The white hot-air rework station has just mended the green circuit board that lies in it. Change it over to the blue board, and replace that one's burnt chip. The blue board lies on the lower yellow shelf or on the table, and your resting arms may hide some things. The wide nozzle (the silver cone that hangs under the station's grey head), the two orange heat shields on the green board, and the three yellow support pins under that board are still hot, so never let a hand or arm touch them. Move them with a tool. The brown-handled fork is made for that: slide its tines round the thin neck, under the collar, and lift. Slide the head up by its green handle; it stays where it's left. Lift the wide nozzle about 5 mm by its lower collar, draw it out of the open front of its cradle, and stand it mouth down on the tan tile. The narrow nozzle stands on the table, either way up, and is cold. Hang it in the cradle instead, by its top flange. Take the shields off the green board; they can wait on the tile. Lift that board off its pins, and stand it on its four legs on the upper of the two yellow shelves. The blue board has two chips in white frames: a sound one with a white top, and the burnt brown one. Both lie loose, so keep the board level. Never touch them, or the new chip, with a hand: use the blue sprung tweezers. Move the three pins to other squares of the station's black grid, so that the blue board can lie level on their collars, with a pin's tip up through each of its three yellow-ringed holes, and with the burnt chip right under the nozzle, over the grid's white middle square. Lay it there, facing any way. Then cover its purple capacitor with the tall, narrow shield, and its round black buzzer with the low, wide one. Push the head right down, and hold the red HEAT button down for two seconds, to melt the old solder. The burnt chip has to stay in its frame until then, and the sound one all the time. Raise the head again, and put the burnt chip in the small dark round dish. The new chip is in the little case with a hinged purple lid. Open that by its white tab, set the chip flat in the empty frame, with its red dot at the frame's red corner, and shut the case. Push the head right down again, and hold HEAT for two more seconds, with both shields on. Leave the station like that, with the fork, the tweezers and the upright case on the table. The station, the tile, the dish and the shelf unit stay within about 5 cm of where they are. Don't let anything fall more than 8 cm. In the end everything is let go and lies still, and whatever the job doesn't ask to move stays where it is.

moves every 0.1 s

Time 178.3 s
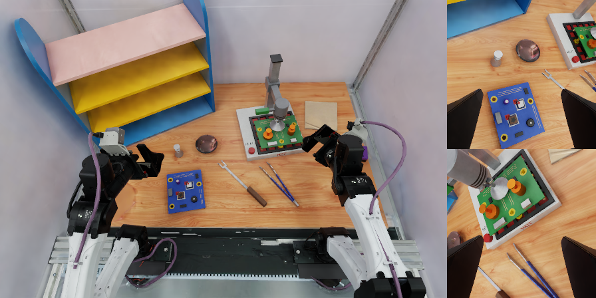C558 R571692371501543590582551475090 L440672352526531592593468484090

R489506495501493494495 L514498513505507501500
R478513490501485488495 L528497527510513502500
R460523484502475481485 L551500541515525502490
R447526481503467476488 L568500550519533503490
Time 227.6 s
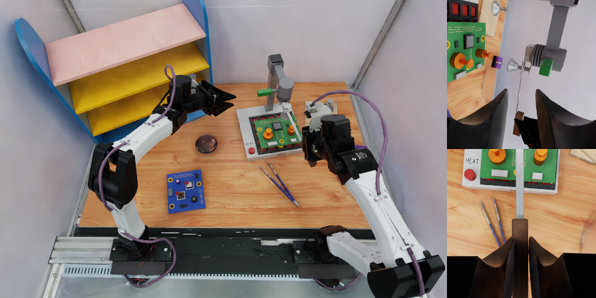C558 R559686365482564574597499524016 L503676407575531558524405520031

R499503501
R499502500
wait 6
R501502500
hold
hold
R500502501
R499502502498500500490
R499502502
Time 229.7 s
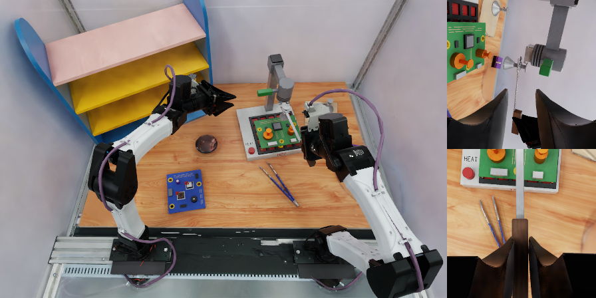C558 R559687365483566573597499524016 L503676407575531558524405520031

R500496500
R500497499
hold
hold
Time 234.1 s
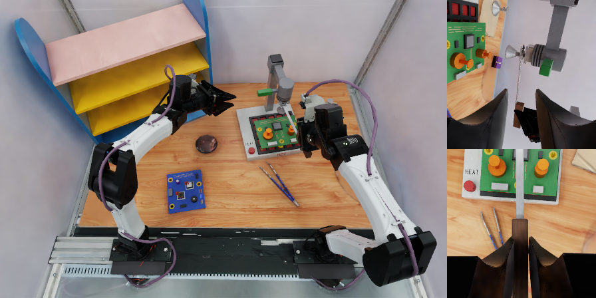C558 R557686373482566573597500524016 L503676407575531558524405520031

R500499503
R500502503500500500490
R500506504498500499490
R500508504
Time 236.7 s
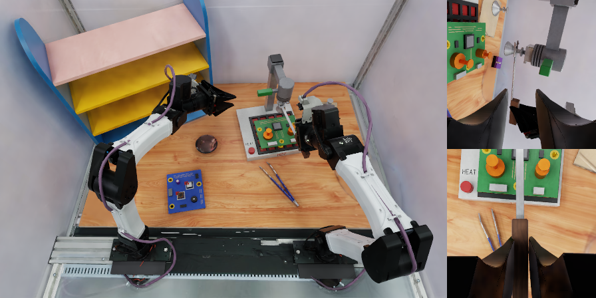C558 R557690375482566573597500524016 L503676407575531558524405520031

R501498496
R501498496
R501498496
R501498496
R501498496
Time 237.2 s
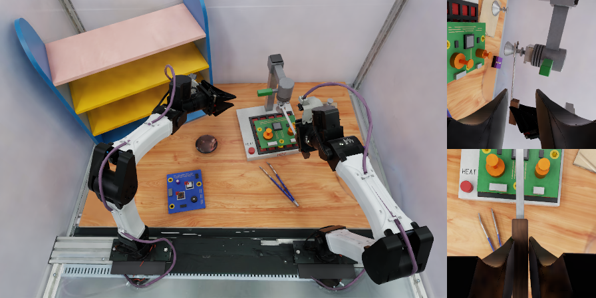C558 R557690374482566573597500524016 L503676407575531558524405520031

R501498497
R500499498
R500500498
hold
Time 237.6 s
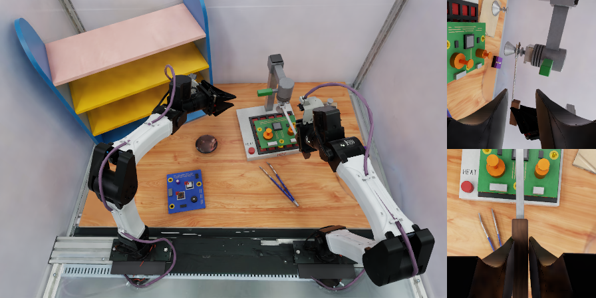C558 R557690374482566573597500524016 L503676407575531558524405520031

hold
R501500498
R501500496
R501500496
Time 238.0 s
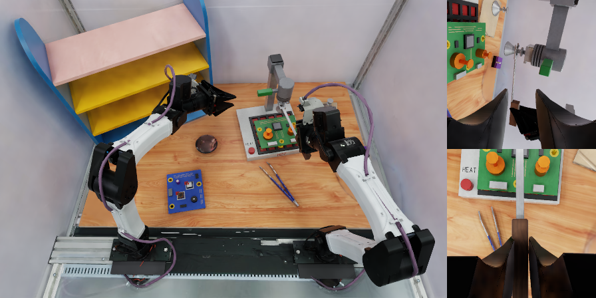C558 R557690373482566573597500524016 L503676407575531558524405520031

R501500497
hold
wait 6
R501501498
R501501496501500500490
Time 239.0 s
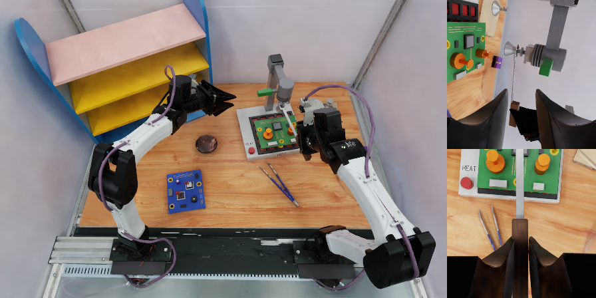C558 R557690372482566573597500524016 L503676407575531558524405520031

R501501496
R501499498
hold
hold
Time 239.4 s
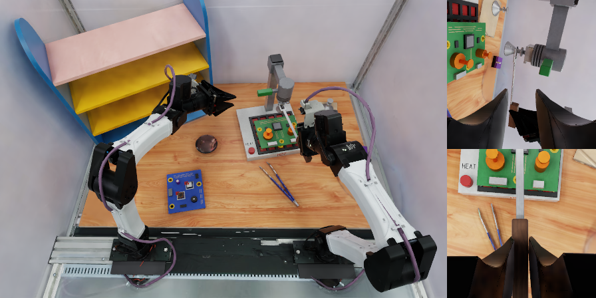C558 R558690371482566573597499524016 L503676407575531558524405520031

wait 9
R501500496502500500490
R502500492
R504502486503500501490
R504501482504500501490
R505505474505500501490
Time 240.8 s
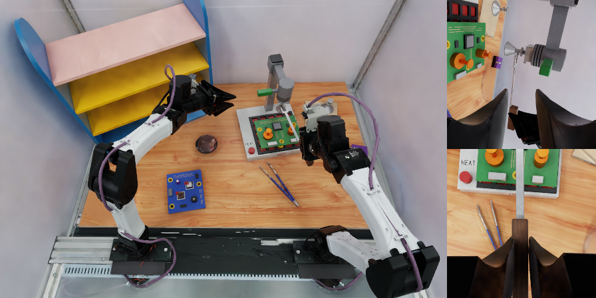C558 R559691367482564575597499524016 L503676407575531558524405520031

R504507468506500502490
R504519462503504501490
R505528459500509501490
R499541455496511500490
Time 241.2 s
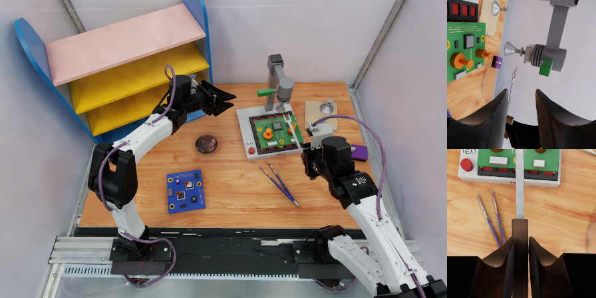C558 R560695356482559579597499523016 L503676407575531558524405520031

R496553451493512500490
R492553453493509500490
R492547458495508501490
R489536475496505500490
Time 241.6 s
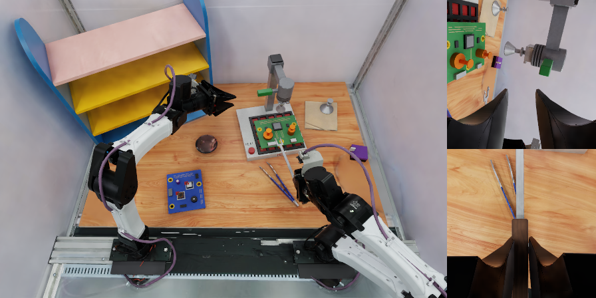C558 R553708341479561576597501526016 L503676407575531558524405520031

R485532489496503499490
R489524510497503498490
R490518525498502499490
R496508526501503500490
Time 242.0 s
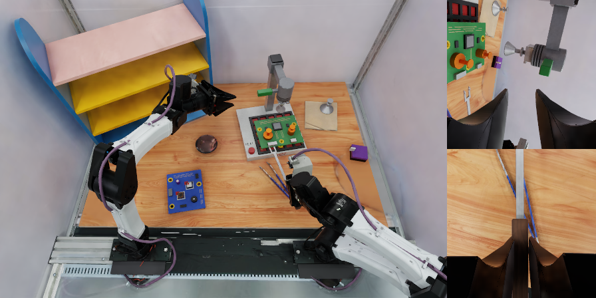C558 R550716343482566573597499524016 L503676407575531558524405520031

R499502521502503502490
R497499510
R497500504
R498502501
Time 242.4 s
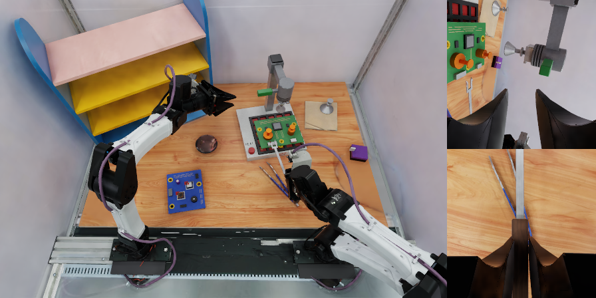C558 R550716346483565574598500522016 L503676407575531558524405520031

R499503500
R500504499
R500504499
R500504498
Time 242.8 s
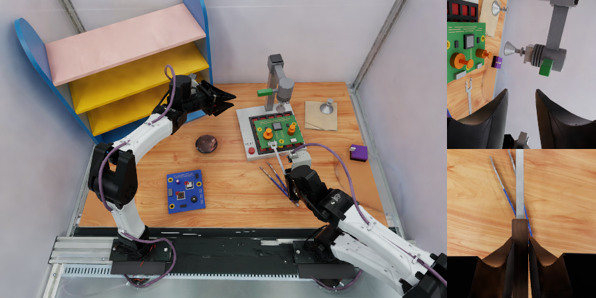C558 R550716346482565574597500523016 L503676407575531558524405520031

R500502499
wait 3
R498500505
R496499510501499501490
R497501511500500500490
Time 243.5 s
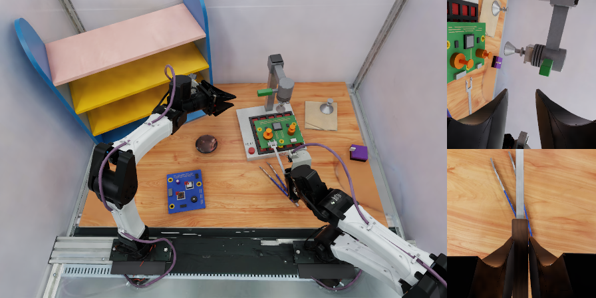C558 R549716348482564575597501523016 L503676407575531558524405520031

R499502511
R499503506
R499501504
R498500502
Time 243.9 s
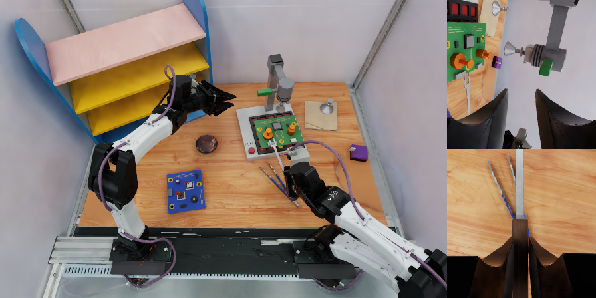C558 R549717349483565574597500522016 L503676407575531558524405520031

hold
hold
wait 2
R499500504
R499500507499500499490
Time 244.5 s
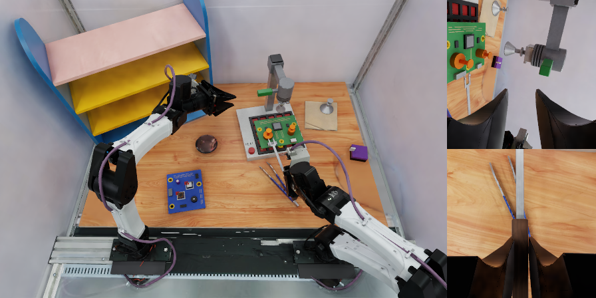C558 R549717350482564574597501523016 L503676407575531558524405520031

R499500507
R499499505
R498494504
R498491503502500502490
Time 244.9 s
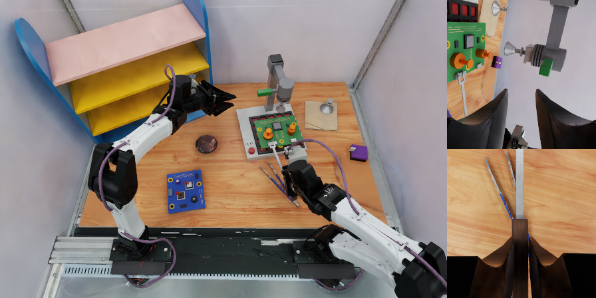C558 R549720350484567572597499523016 L503676407575531558524405520031

R498491503503501502490
R498491503503501502490
R498491503502501502490
R499493503
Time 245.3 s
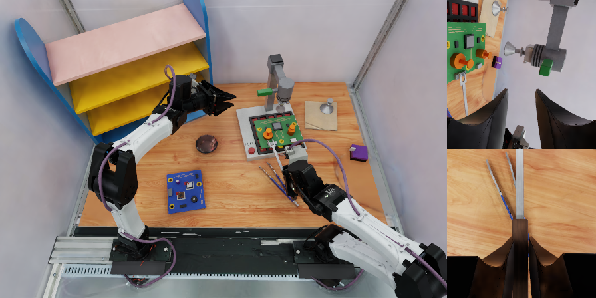C558 R549719351483567573597499523016 L503676407575531558524405520031

R499494503
R499494503
R499495502
R500498501
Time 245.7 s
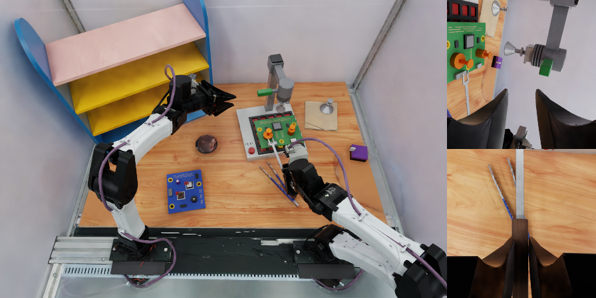C558 R549717351483565574597500523016 L503676407575531558524405520031

hold
R501502499
R501502499
R501502499
R501502499
R501502499
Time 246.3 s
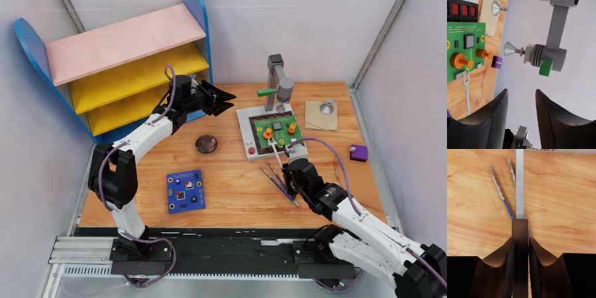C558 R549717351483565574597500523016 L503676407575531558524405520031

R501502499
R501502499
R501502500
R500502503
R499502506
R499500506
R498497506
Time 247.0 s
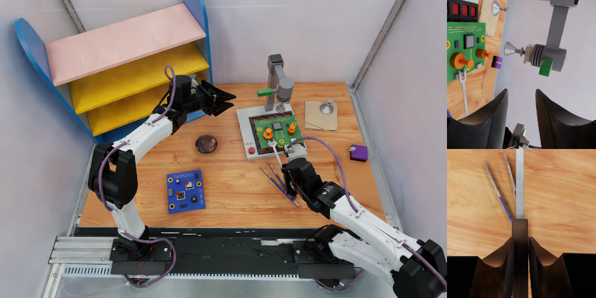C558 R549719352485568572598499521016 L503676407575531558524405520031

R497493505503499502490
R497492505503499502490
R496492505503499502490
R496492505503498502490
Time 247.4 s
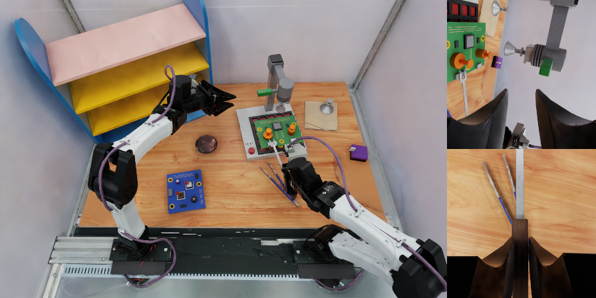C558 R549719352485568572598499521016 L503676407575531558524405520031

R496493504503498502490
R497495503502498502490
R497497501
R498499500
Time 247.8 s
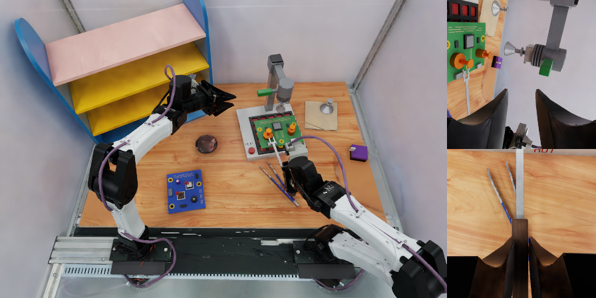C558 R549718353483566574598501522016 L503676407575531558524405520031

hold
hold
hold
R499500504
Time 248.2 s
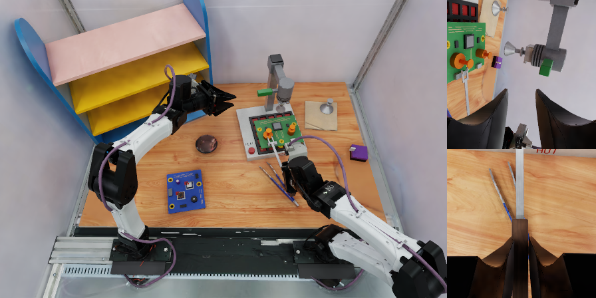C558 R548718353482566573597501523016 L503676407575531558524405520031

R498499508501500500490
R497499512
R496500514
R496500515
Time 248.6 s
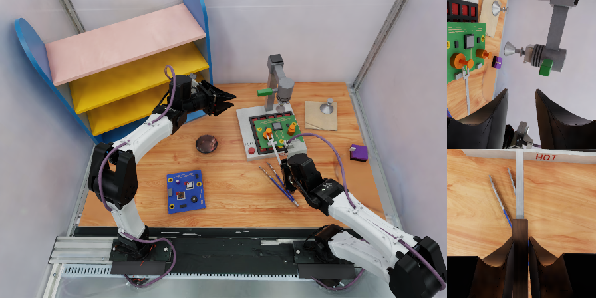C558 R548717356482565574597501523016 L503676407575531558524405520031

R496500515
R496500515
R496500515
R497501512
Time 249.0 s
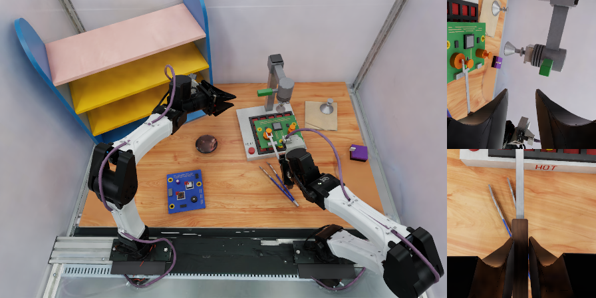C558 R547717360483565574597501522016 L503676407575531558524405520031

R497502509499500500490
R498502505
R498502503
R500502502
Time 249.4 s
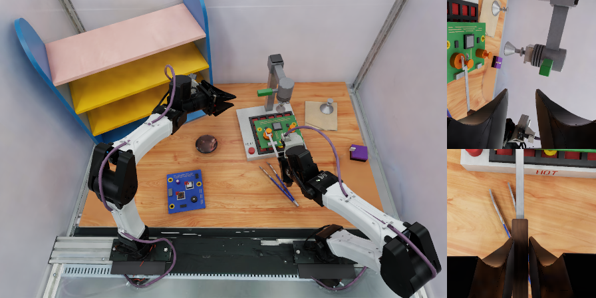C558 R546717362482565574597501523016 L503676407575531558524405520031

R500502501
R500502501
R500502501
R500502500
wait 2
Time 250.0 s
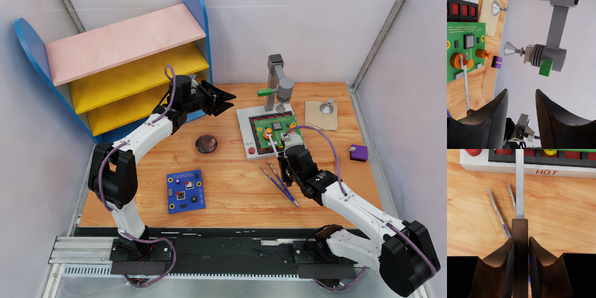C558 R546718362482566573597501523016 L503676407575531558524405520031

hold
R500496500501500501490
R500492500503500501490
R500488501504500502490
R500484501506500503490
R500481501507500504490
R500481500507500504490
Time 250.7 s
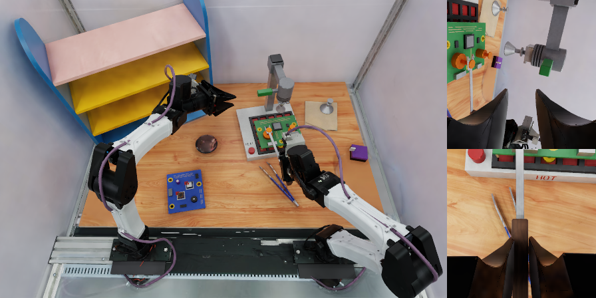C558 R546714362481562576597502523016 L503676407575531558524405520031

R500476501509500505490
R501471501511499506490
R508479510508501504490
R515489519505503502490
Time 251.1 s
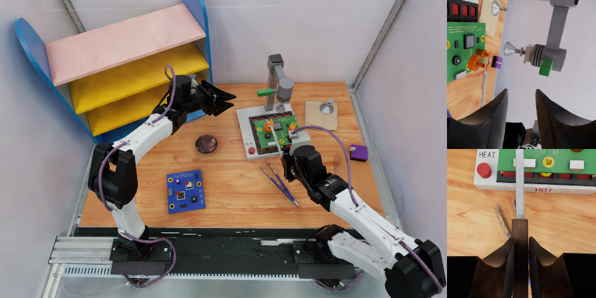C558 R548708364479555581597505522016 L503676407575531558524405520031

R526498532502508499490
R531501538501509498490
R536498543502511499490
R537493544504511499490
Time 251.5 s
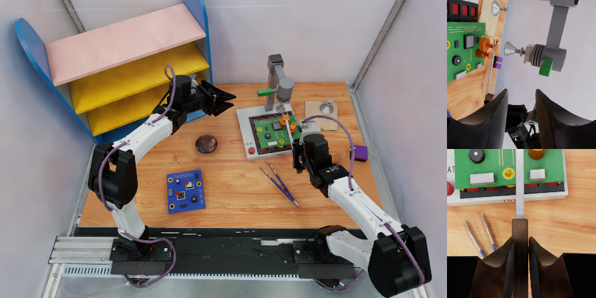C558 R560711374492559581600503508016 L503676407575531558524405520031

R538491547505512499490
R539491549505512499490
R547497549505512499490
R556500549506513498490
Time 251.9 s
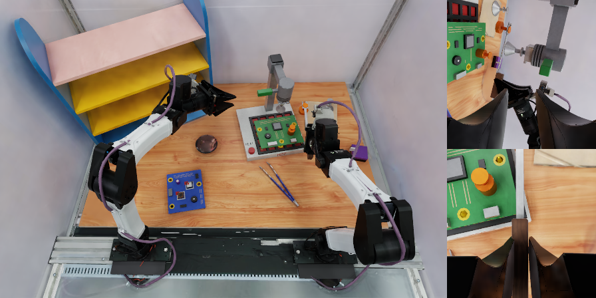C558 R574712388506558581600501492016 L503676407575531558524405520031

R560519526503511498490
R559534504501509498490
R550532491501506498490
R541531485501504499490
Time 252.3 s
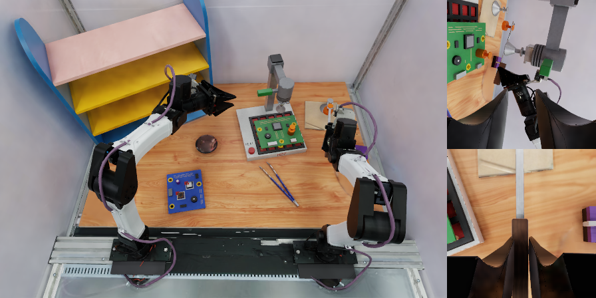C558 R595720391519558579597500477016 L503676407575531558524405520031

R523529488498502500490
R511528492496500501490
R501528493494499501490
R496529491493498502490
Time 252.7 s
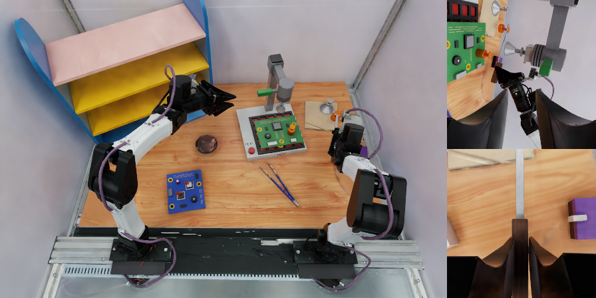C558 R601726390521561577597499474016 L503676407575531558524405520031

R494525490494498502490
R494522491495498502490
R494517491496498501490
R494515492497498501490
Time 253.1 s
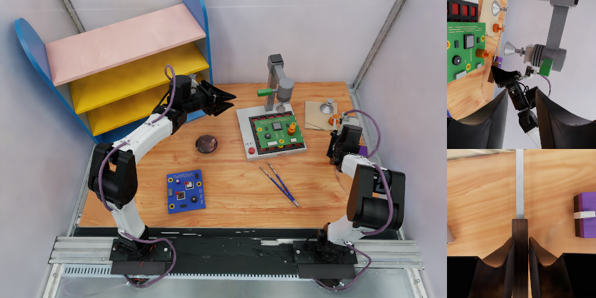C558 R600730389520563575597499475016 L503676407575531558524405520031

R494512491498498501490
R495511492
R495511491
R494512491497499501490
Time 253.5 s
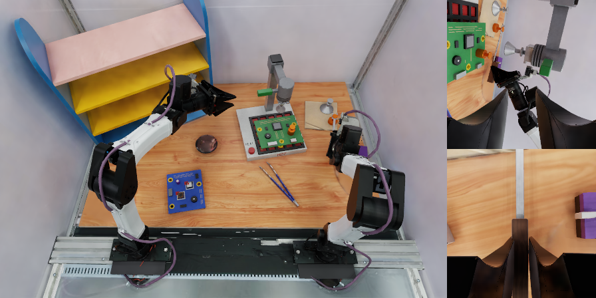C558 R600730389520563575597500475016 L503676407575531558524405520031

R495511491497499501490
R497506495
R499503497
R499501498
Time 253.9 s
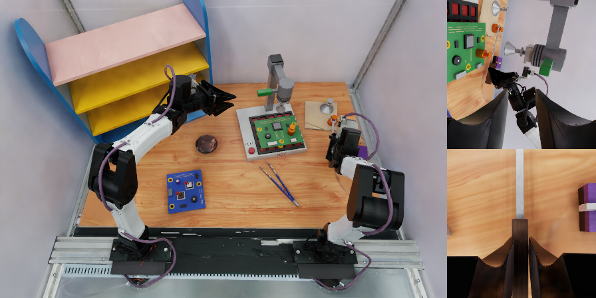C558 R599732387519565574597500475016 L503676407575531558524405520031

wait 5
R500500497
R499500495
R499500496
R500498497
R501495500
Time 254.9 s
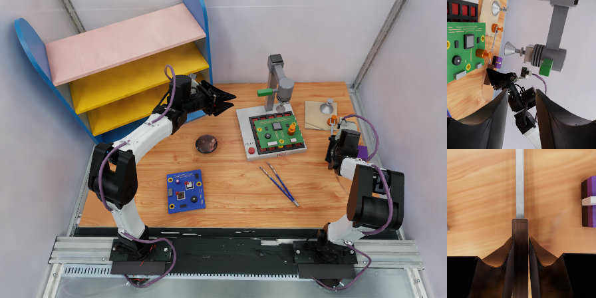C558 R599734386518566573597500476016 L503676407575531558524405520031

R501495500
R500495500
R500495500
R500495500
R501497500
hold
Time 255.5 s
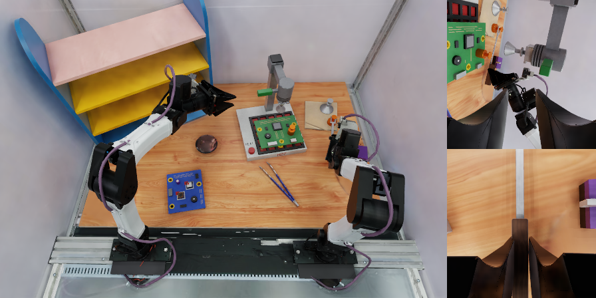C558 R599732386519565574597500476016 L503676407575531558524405520031

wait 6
R499501497
R499501495
R499501495
R500499497
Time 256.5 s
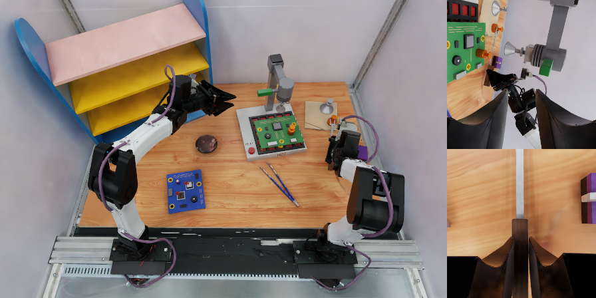C558 R599733385518566573597500476016 L503676407575531558524405520031

R500497500
R500497501
R500497501
R500497501
R500497501
R500498501
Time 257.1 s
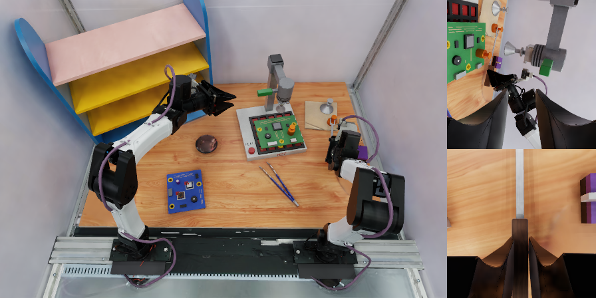C558 R599733385518565573597500476016 L503676407575531558524405520031

hold
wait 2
R499501494
R498501489
R495501479499500500490
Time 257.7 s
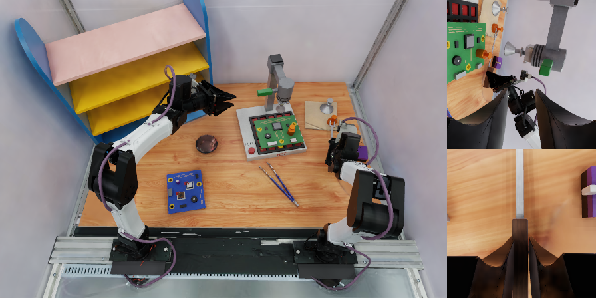C558 R598733382518566573597500476016 L503676407575531558524405520031

R494499475499500500490
R487495470498500502490
R481494466496499503490
R479492465495501503490
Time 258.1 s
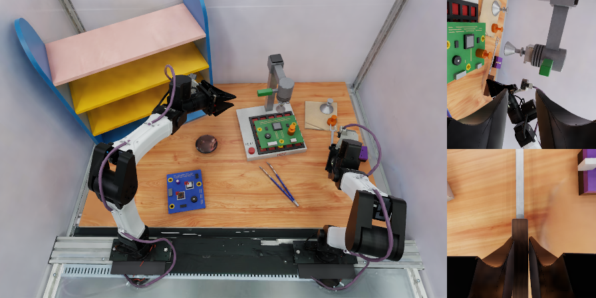C558 R595730374518565574597500477016 L503676407575531558524405520031

R478492465493503503490
R469488458493504504490
R463484449493505505490
R459484447496504505490
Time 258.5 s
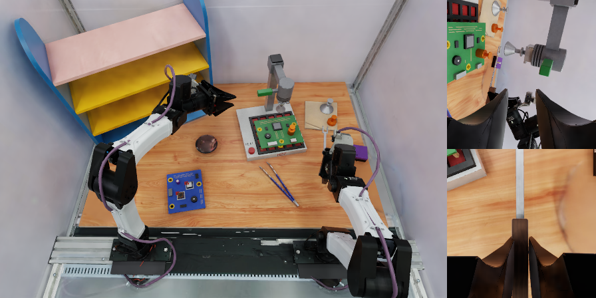C558 R584720365513563577598503481016 L503676407575531558524405520031

R461487448498505504490
R468500453497507504490
R474509457495508503490
R480504464497510503490
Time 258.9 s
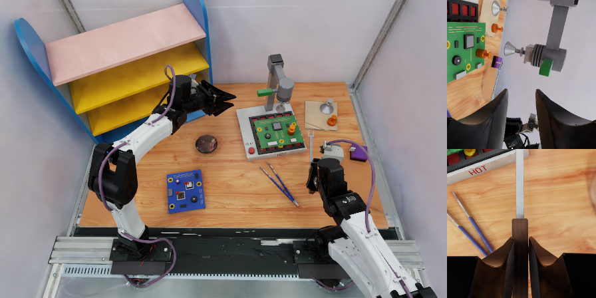C558 R568714353505559581599510487016 L503676407575531558524405520031

R482496470500511503490
R481496473501510502490
R479496476501508501490
R476493485502505500490
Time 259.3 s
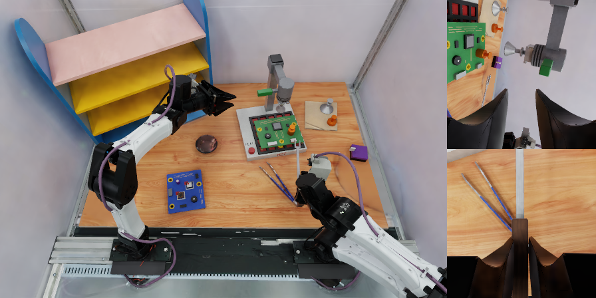C558 R557716343498561580599513492016 L503676407575531558524405520031

R474489494503501500490
R486495513502502496490
R498501528501502493490
R507499531502505494490
